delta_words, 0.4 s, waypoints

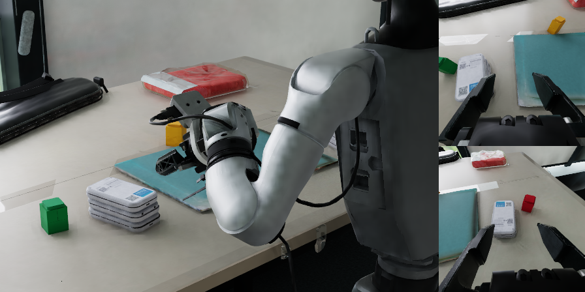R 281 476 1370, -37 51 78, 90 1 43, 73. L -63 476 1133, -54 56 63, 76 0 65, 63. Camera 550, 0 37 93, 100 0 0

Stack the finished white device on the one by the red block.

R right 1 up 1 away 2 tipaway 0 open 1 L right 0 open 1
